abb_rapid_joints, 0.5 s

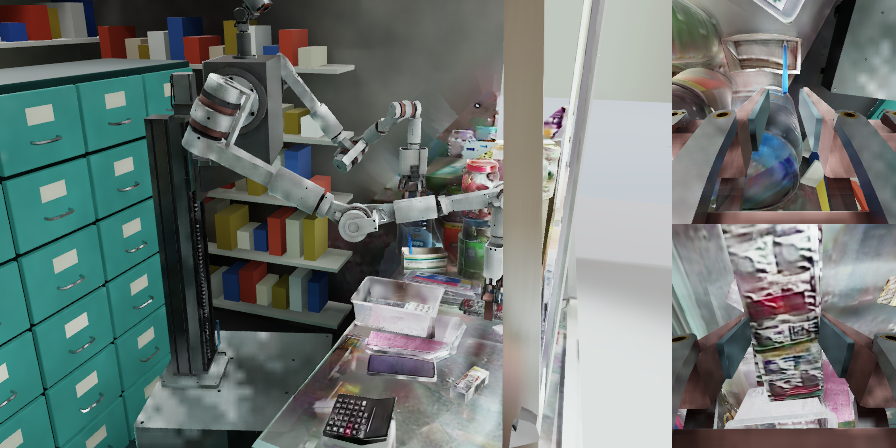R joints 154 -84 -97 -36 10 99 26, 717 -329 102, 1 1 -100, -44 -90 -1, 51. L joints -128 -86 140 -102 -36 119 21, 548 181 214, 1 -1 -100, -99 -12 -1, 27. Torso joints 601. Base. Camera 386 -1649 811, -5 94 -34, 100 5 0
T_ROB_R: MoveAbsJ [153.7,-84.0,-97.2,-36.4,9.6,99.0,25.6], vmax, fine, tool0;
T_ROB_R: g_MoveTo 50.9;
T_ROB_L: MoveAbsJ [-127.7,-85.8,140.2,-101.7,-35.7,119.1,21.1], vmax, fine, tool0;
T_ROB_L: g_MoveTo 27.4;
Set_torso [600.9];
Set_base [0.0,0.0,0.0];

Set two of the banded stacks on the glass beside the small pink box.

T_ROB_R: MoveAbsJ [155.8,-83.3,-95.7,-30.4,9.0,95.6,24.9], vmax, fine, tool0;
T_ROB_R: g_MoveTo 44.3;
T_ROB_L: g_MoveTo 28.0;
Set_base [-0.1,0.0,0.0];
